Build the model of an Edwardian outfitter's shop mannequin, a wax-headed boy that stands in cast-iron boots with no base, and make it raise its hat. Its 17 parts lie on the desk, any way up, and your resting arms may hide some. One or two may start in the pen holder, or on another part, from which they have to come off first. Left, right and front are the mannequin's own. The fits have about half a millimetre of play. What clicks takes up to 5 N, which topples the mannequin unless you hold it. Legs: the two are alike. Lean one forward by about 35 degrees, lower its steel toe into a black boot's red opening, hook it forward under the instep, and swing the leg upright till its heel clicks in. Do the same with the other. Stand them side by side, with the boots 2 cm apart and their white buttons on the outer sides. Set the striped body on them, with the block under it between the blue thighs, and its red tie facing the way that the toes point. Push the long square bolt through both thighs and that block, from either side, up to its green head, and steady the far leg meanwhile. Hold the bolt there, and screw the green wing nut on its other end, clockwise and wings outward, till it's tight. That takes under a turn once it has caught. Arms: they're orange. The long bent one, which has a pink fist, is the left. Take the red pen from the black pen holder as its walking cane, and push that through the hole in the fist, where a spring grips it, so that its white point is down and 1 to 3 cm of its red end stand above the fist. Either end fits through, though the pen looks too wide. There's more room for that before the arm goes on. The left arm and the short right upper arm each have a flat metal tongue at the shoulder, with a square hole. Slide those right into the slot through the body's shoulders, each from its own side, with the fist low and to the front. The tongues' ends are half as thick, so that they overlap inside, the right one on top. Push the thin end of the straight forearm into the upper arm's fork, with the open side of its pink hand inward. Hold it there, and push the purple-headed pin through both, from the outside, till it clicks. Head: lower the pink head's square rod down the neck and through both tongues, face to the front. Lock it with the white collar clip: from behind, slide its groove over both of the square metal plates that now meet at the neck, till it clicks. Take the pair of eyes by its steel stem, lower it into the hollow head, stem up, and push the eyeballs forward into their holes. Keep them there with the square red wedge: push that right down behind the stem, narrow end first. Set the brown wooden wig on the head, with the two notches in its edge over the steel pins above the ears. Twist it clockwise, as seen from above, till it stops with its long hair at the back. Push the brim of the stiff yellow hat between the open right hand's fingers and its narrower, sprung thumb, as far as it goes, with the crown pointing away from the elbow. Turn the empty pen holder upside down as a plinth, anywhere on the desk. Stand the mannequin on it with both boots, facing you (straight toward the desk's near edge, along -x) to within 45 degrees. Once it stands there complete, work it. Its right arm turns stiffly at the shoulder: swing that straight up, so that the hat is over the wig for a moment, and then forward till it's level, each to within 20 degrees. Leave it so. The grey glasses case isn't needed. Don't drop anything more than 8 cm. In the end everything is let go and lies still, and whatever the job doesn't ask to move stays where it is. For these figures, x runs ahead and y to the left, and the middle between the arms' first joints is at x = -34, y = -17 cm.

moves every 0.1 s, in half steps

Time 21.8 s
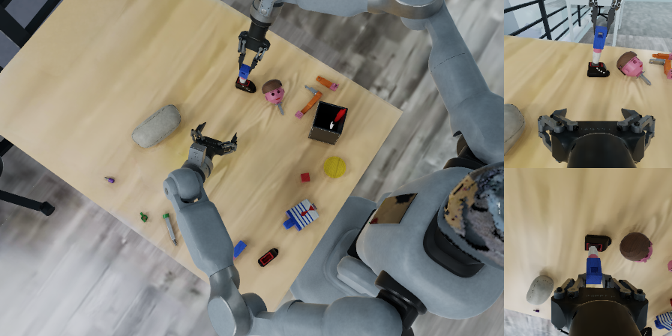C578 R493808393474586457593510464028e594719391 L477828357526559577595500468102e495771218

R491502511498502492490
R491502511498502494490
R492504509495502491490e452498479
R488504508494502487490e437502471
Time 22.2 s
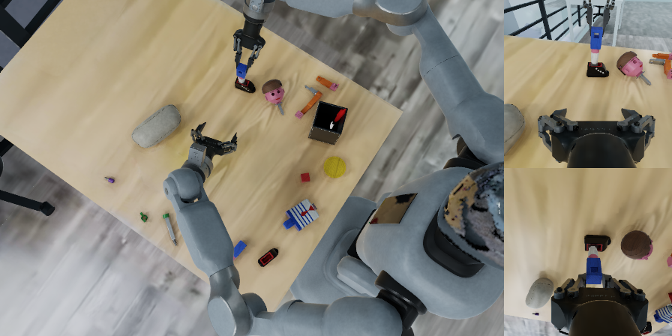C578 R491808393479586454593503463028e586719388 L477828357526559577595500468102e495771218

R491506513498500486490
R493504512500502494490
R497502509
R502502506
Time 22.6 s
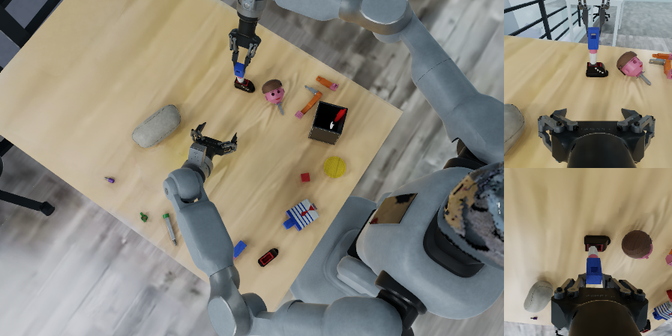C578 R489808394483587454593499463028e579721384 L477828357526559577595500468102e495771218

R504502505
R504502505
R504502505
R504502505
R504502505
R504502505
R503502503
hold
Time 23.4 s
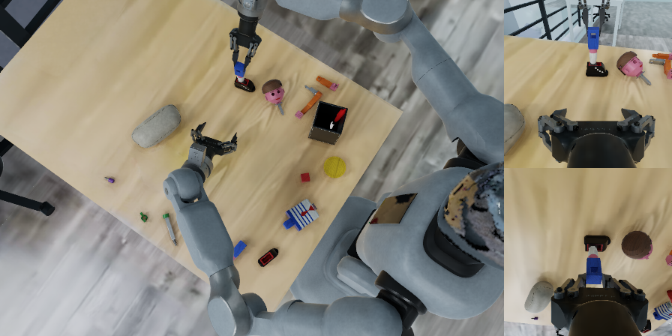C578 R489808395482587454593499463028e580720385 L477828357526559577595500468102e494771217

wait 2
R502472493496502507490 L500496471502506499500
R502442485492504515490 L501492441502512499500
R500420479489506520490 L495494426502514499500
R489440478492502515490 L499492456502508499500
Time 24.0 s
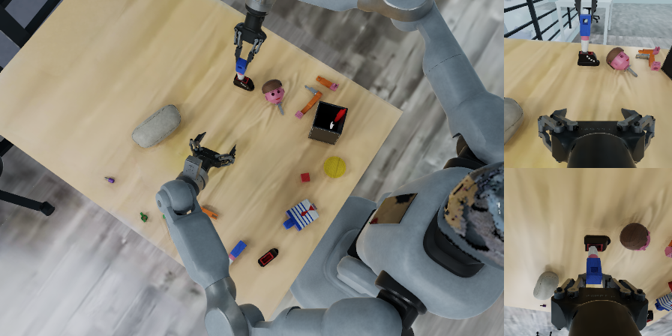C578 R491800394474583451591505459028e590716390 L477827347532558575592500461102e493769211

R492442473493502512490 L500492458502508499500
R493432471492504515490e546466515 L505490442504514499500
R493412471489506518490e555462517 L497492428502514499500
R497444482493502511490 L497496455500506500500
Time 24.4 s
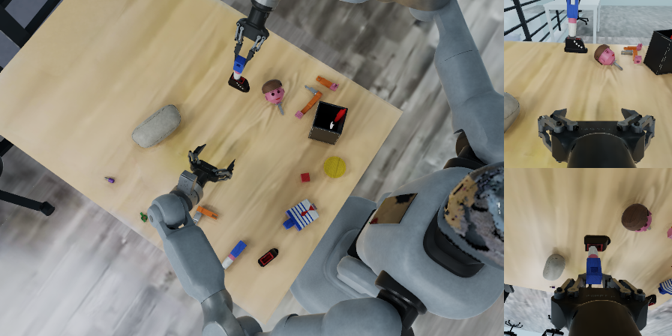C578 R490788389465578448589510455028e599711393 L477825335538557573589500454102e492767204

R500456466494502508490 L502492458502508499500
R497448449491506511490 L505490442502514499500
R497432436489506514490 L496494426500514500500
R495452456492502509490 L497494457500508500500e502496480
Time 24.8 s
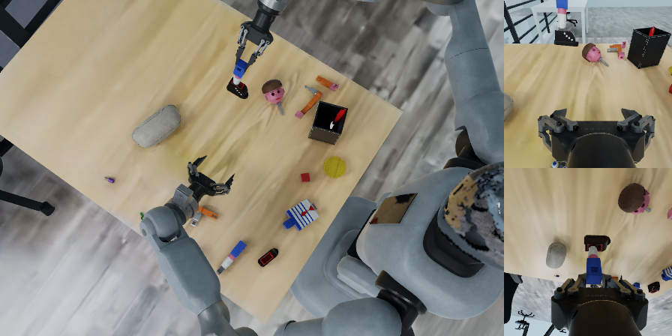C578 R491781382459574446586512451028e608709395 L478824324544556570584500446102e492764198

R497464449493502506490 L502498458500508500500
R497468436492508507490 L508496443500514500500
R502460418490506507490 L505496427499516502500
R500468444493502506490 L501496456501508502500
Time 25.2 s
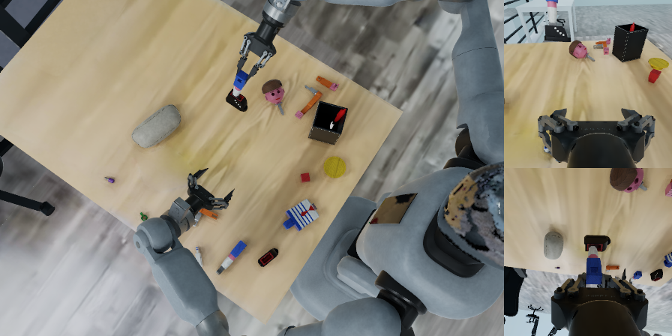C578 R492777371455570445583511446028e615708396 L479823313550556566579501439102e492763194

R500474444495504506490 L513504461501510502500
R499478435495508504490 L526508448498516501500
R504476415492506502490 L527510436496516501500e496472466
R501478439495502504490 L517508459499510502500e492474473
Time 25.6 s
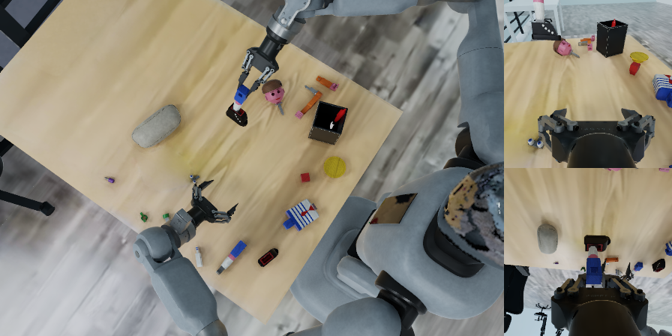C578 R493776359451568446580510440028e619708396 L483825303556557560573501432102e492760189

R502482443496504501490 L529516470499510502500
R499484435496508499490 L546524474499516502500
R503482413494506500490 L556534464497518503500
R501482439 L537520476498510501500
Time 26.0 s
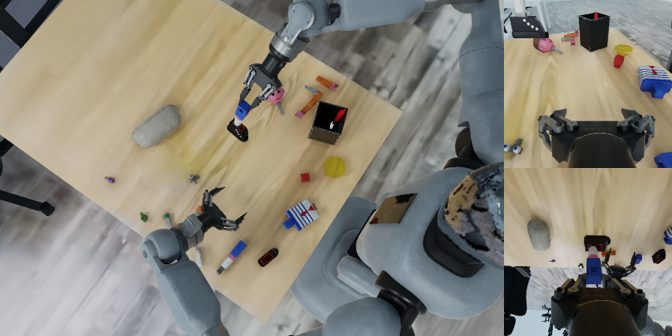C578 R493775348449568447576507436028e621708396 L491829298560559554567501425102e492759187

R502486445498502499490 L514506492e492484494
R501488435499508496490 Le487480498
R505486413499506496490
R503484434
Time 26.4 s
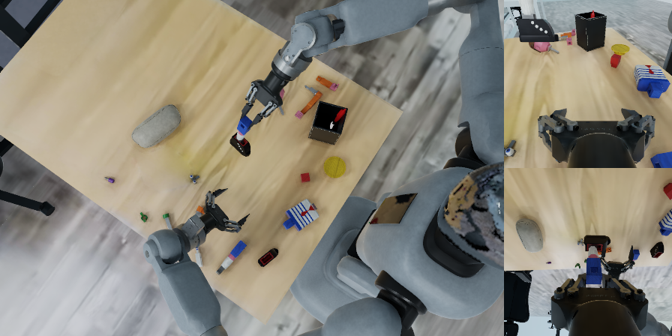C578 R495775337449570450573503431028e620708396 L492830298561559554566501425102e491757186

R501486441501500498490
R499490435502506493490
R503488411502504493490 Le489482499
R503488434 Le487480500
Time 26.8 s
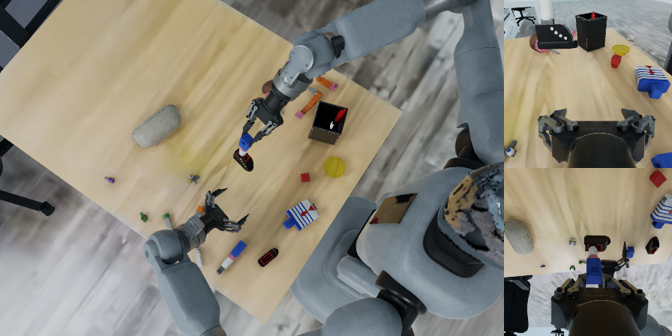C578 R496776325451574454569501428028e615707395 L492830298560559554566501425102e490755186

R502494443503500497490
R502502437506506492490e448462488
R505502413505502490490e430452483
R507500441507498494490
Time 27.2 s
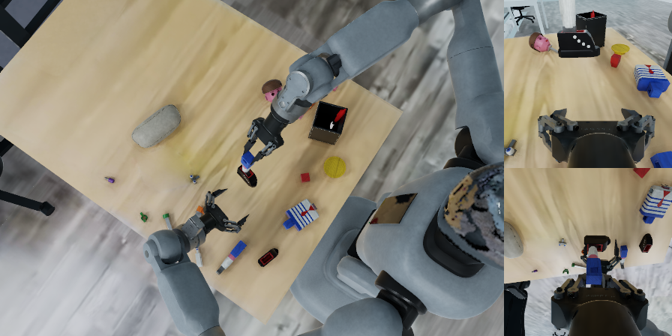C578 R497778314455579458567499425028e605702393 L492830297560559554566501425102e490754186

R502516458508500493490
R501534454510504491490e432468477 Le492486500
R503542434509502489490e417460467 Le490484501
R508552458510500491490
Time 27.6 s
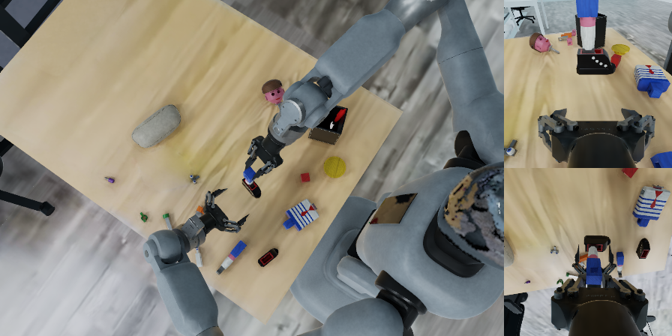C578 R498786305460585465564499423028e594697390 L492830297560559554566501425102e489752186

R507554483507498494490
R508552493
R504540493501500498490e474476483
R500520494e475454478
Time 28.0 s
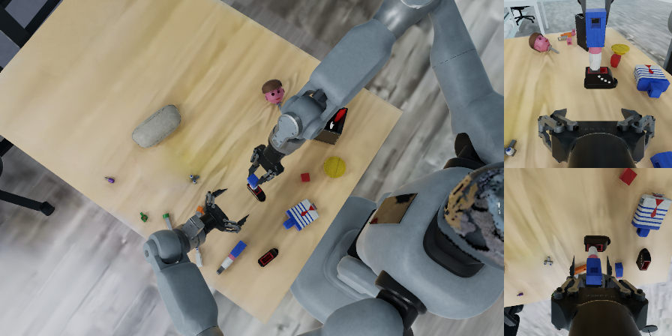C578 R500796304463587467564499423028e588697387 L492830297560559554566501425102e489752186

R500514500 Le492488502
R497514503 Le492486502
R500518500e488476487
R499512498e485466484
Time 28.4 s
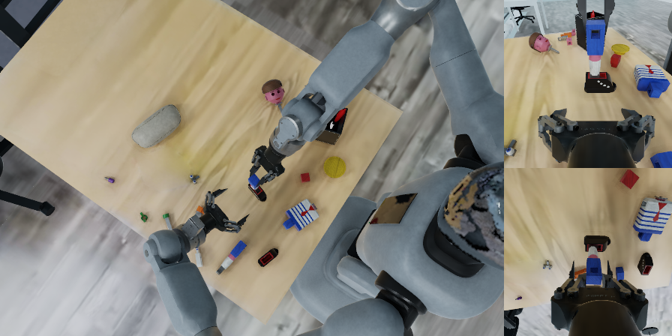C578 R501800305463587468564499423028e586693385 L492830297560559554566501425102e488750186

R498508501
R498508499
R499506496e488484489
R499508496e488478487
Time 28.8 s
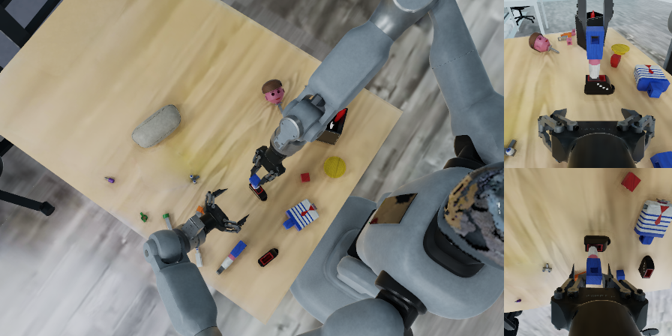C578 R501803306463587468564499423028e585690384 L492830297560559554566501425102e488750186

R498504499
R497500497 Le494488502
R494496495 Le494488502
R494494493
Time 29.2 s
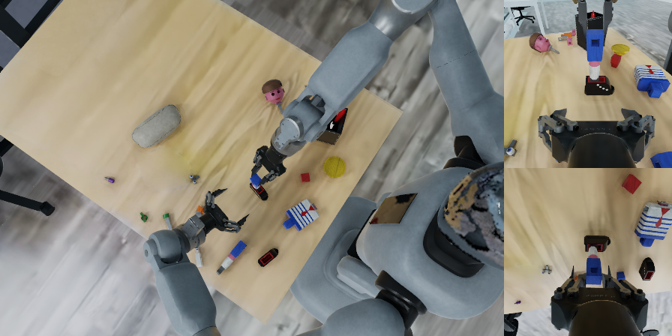C578 R502804306463587468564499423028e584689383 L492830297560559554566501425102e487749187

R494494493
R496494495
R494494495
R494494495
R494494495
R496494495
R496494495
R497496497
R497496497
R497496497
R497496497
R497504497
R498512499
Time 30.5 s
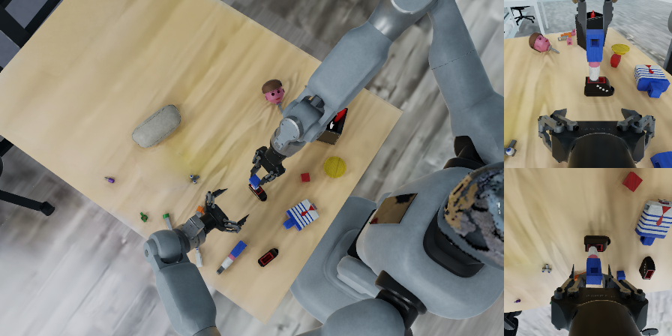C578 R501804305463587468564499424028e584689383 L492830297560559554566501425102e487749187

R500512500
R502514501
R502514501e492496494
R503514503e492494494
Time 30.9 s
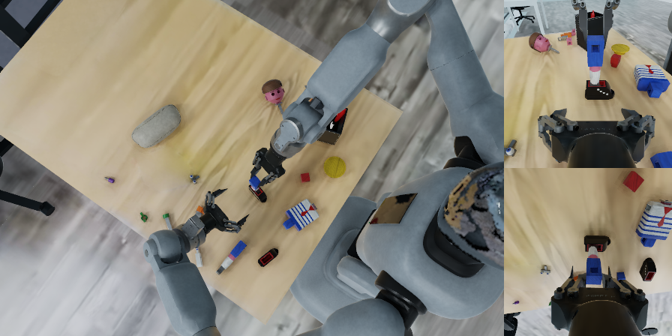C578 R501806305462587467565499424028e583690383 L492830297560559554566501425102e487749187

R506512507
R504512507
R506514505
R506510505
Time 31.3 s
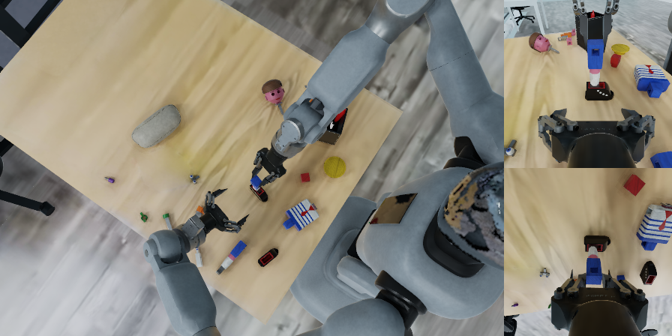C578 R502808306463587467565499424028e582690382 L492830297560559554566501425102e487749187

R503504503
R503502503
R503502503
R503502503
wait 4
R500502500502502499521
R500502500502502499521
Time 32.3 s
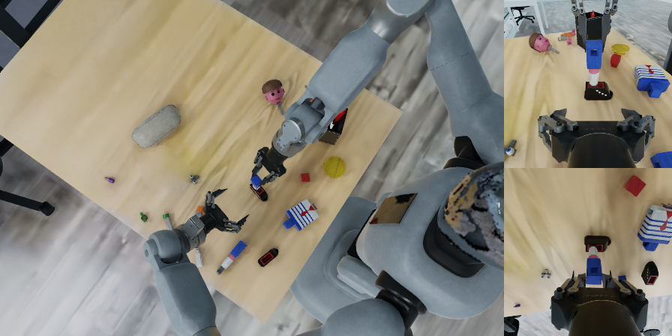C578 R502809307462587468564500423036e583690383 L492830297560559554566501425102e487749187

R502502499500500500518
R503502497499498498506
R503502497
hold
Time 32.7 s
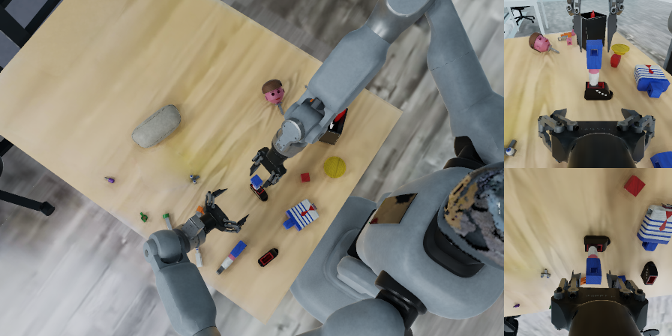C578 R502809306462587468564500423047e583690383 L492830297560559554566501425102e487748185

hold
R506490505 L498484473500496500500
R511480507 L495470447500490500500
R511476509 L493470443498488501500
R510462491499498502500 L501468449500490500500
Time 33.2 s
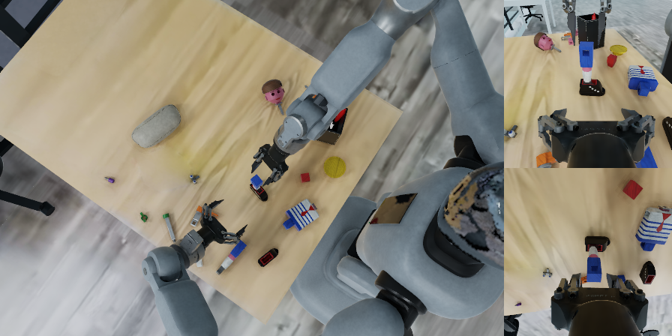C578 R504805308462587468564500423047e585687383 L490825288557559557571501429102e490743175

R507444475497498503500 L503462447502488499500
R507444469495496504500 L498468446500488500500
R497460455495494506500 L500470450500490500500
R492474440495494506500 L501466449500490500500
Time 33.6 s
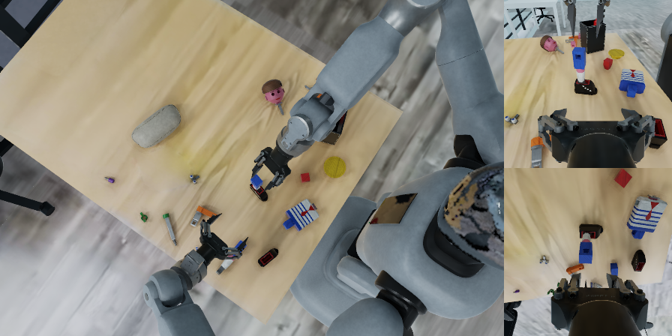C578 R503795301460585465566500425048e587684382 L490818277551559562577501436102e495734164

R489478428495492506500 L498468446500490500500
R492508433495492504500 L499468448500490500500
R492534438493494504500 L499468448500488500500
R493548442495494504500 L496466447500488500500
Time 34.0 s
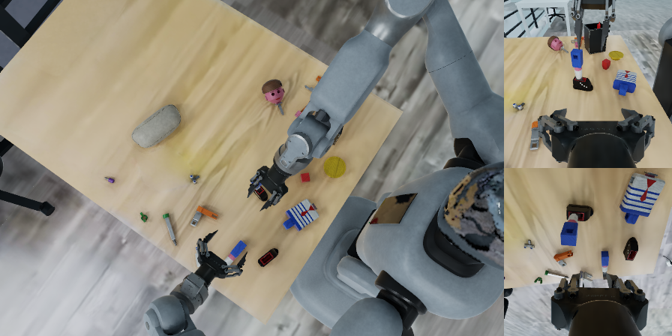C578 R501797287459582460570500428048e578688379 L489812266546559566582501443102e501724155

R494556452495494504500 L501480470
R494564460495494504500 L504496493
R498572465495496504500 L505500503
R500544479e484556503
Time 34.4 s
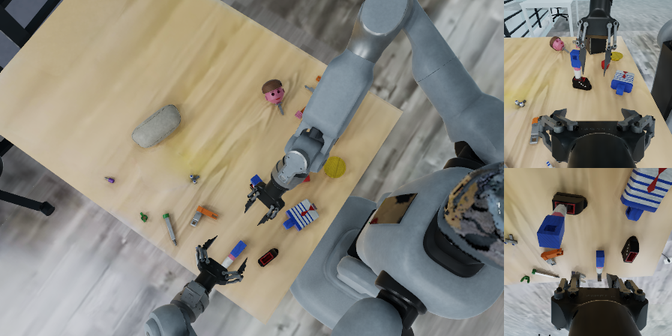C578 R500808279458579455573500431048e570698377 L489810263544559567583501444102e504721152

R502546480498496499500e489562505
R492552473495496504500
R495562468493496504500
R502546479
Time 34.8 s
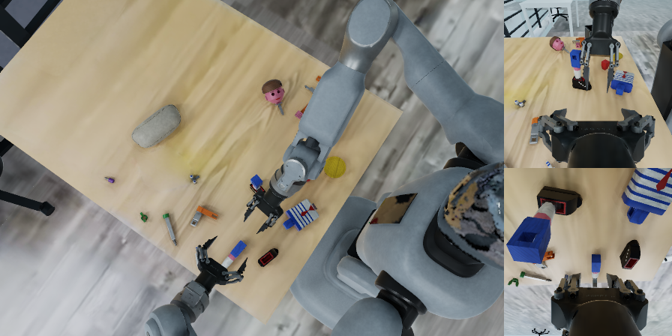C578 R499818274457576451575500434048e567710376 L489810263545559567583501444102e504721152

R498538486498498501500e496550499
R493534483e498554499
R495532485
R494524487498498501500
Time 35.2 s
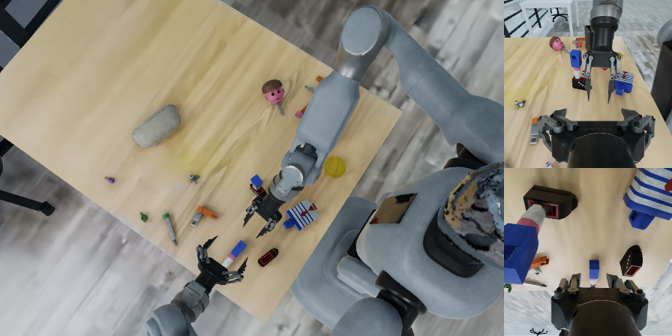C578 R498824271457576450576500435048e566718376 L489810263545559567583501444102e504721152

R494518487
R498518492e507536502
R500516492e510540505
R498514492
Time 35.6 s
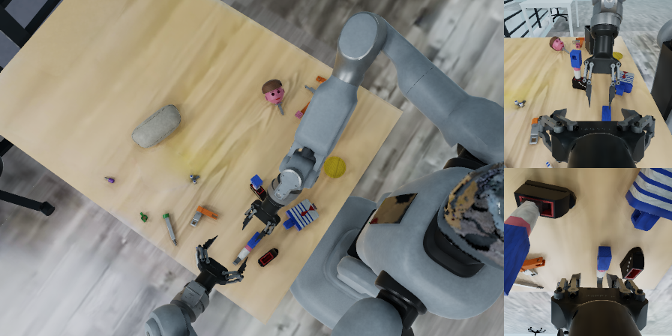C578 R497827269458575450576500435048e566723375 L489810263545559567583501444102e504721152

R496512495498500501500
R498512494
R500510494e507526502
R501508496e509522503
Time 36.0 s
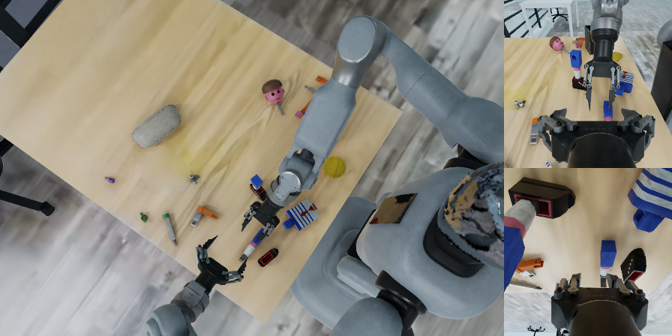C578 R497829268457575449577500436048e566726375 L489810263545559567583501444102e504721152

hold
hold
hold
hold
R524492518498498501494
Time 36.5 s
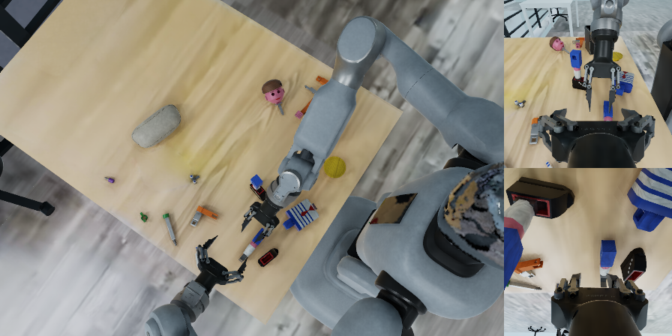C578 R497828269457575449577500436047e568727376 L489810263545559567583501444102e504721152

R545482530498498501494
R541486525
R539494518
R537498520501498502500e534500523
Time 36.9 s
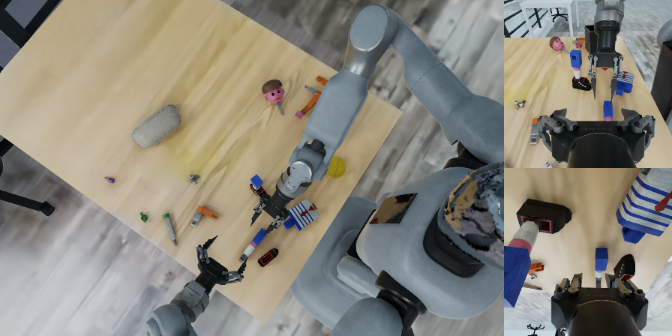C578 R504826274457574448577500436042e574725381 L489810263545559567583501444102e504721152

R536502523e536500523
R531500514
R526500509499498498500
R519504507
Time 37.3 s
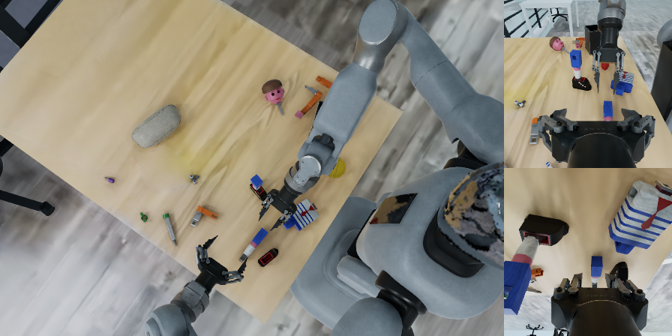C578 R509826277458574448578500437042e579724384 L489810263545559567583501444102e504721152

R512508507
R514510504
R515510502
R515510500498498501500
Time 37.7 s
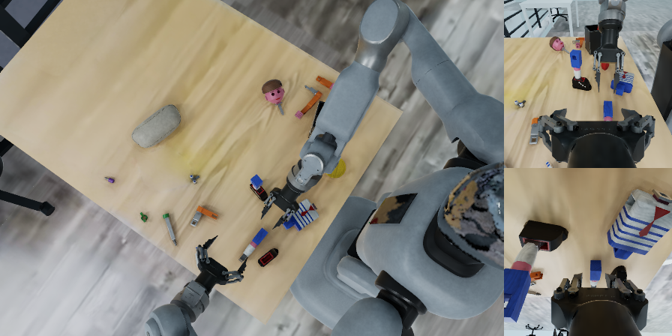C578 R511828278458574448578500437042e580725385 L489810263545559567583501444102e504721152

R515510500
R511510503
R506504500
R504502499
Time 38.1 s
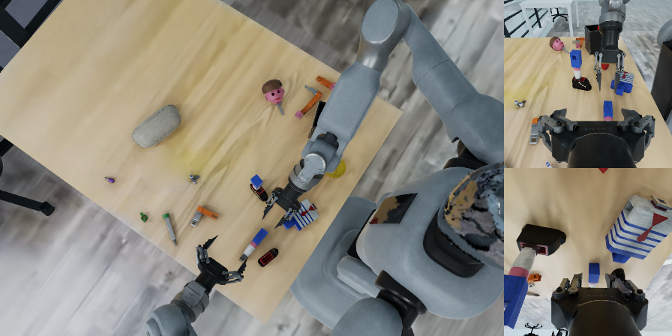C578 R512829278458574447578500438042e581726385 L489810263545559567583501444102e504721152

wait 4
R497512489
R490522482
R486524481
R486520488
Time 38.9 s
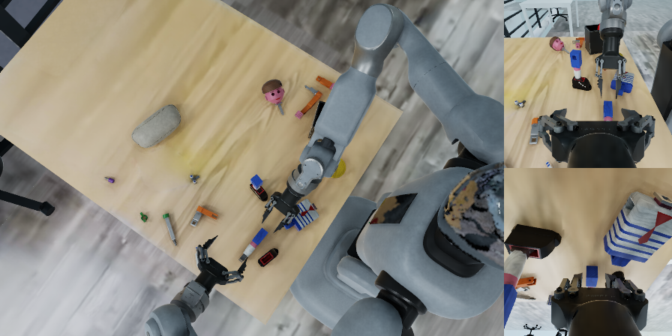C578 R511833275458574447578499438042e578728383 L489810263545559567583501444102e504721152

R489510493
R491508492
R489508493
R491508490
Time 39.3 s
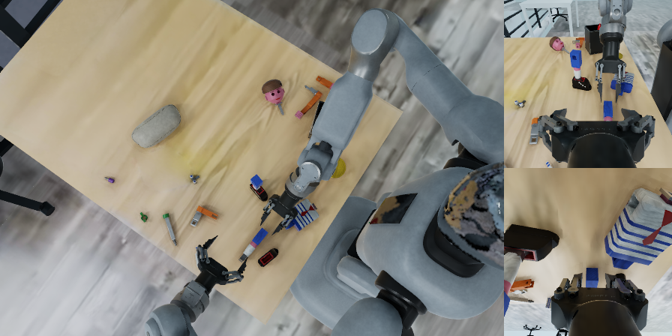C578 R510835274458574447578499438042e576730381 L489810263545559567583501444102e504721152

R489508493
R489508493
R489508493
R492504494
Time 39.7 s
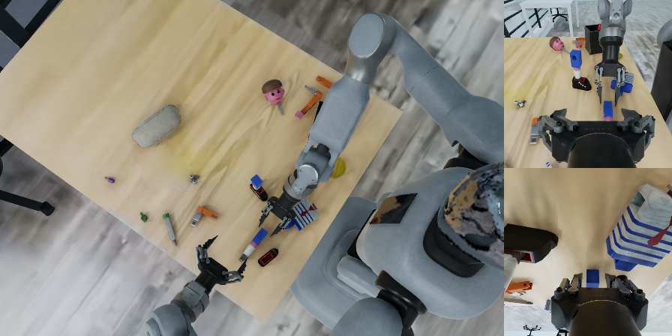C578 R509837273458574447578499438042e575732380 L489810263545559567583501444102e504721152

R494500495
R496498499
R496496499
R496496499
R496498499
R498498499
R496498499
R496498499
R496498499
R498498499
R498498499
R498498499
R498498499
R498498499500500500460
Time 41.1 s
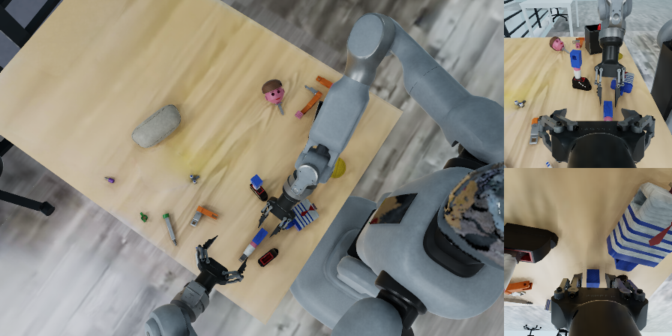C578 R509837273458574447578500438036e575732380 L489810263545559567583501444102e504721152

R498498499500500500460
R498498501500500500470
R500500500500500500477
R500500500500500500477
R500500500500500500477
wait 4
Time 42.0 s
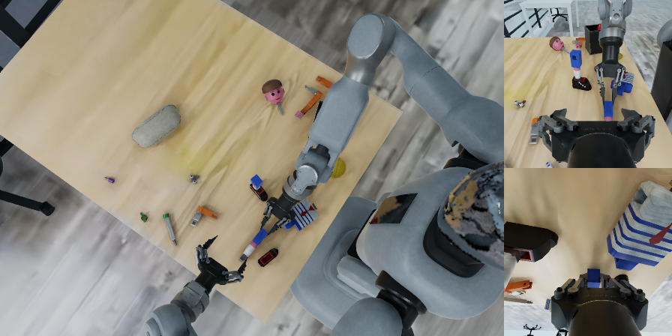C578 R509837273458574447578500438024e575732380 L489810263545559567583501444102e504721152

R500484500 L510476514497500509460
R500470500 L522452525491498519460
R498468499 L527446527493500519460
R498470501496506495490 L533448528493502519464
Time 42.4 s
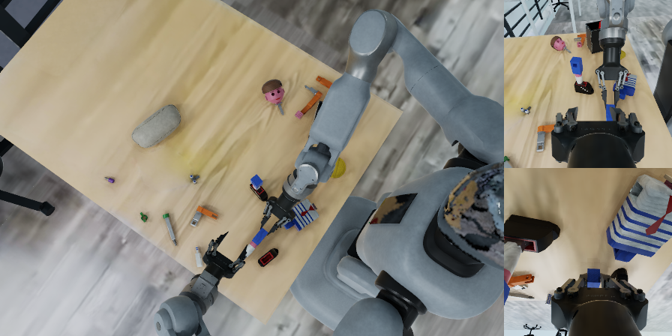C578 R509833273459574447578498437024e575730381 L492803267537567564583507445056e507716149

R499468502493512490490 L531446528492500521476
R496468501491510492490 L526450525495500518488
R498476501488514487490 L531466533494502516500
R501482502483522478490 L531476541491500517500
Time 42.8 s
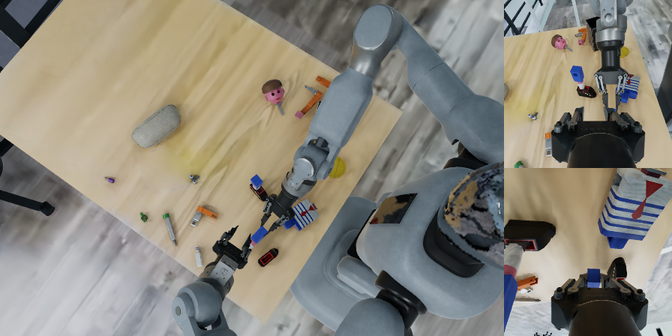C578 R509828273461574446570486430024e578729383 L497795273527575560582515445038e509714148

R496480501480524477490 L526482532497502509500
R495482504481524479490 L514492512
R495482506481526479490e528524510
R495482506481526479490e528524510
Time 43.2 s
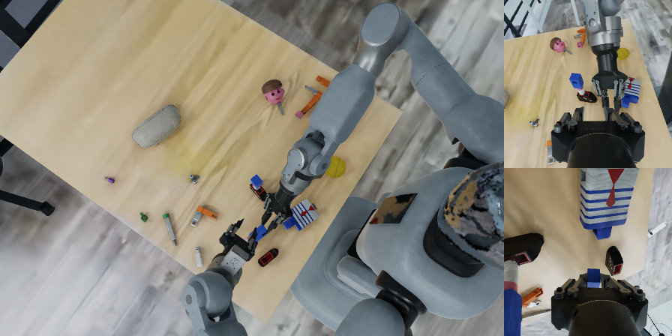C578 R508824273463573442552465422024e583732385 L500793276526576559581516444038e508716149

R495482504480526477490
R493482506481524479490
R493482506481524479490
R496484507481526479490
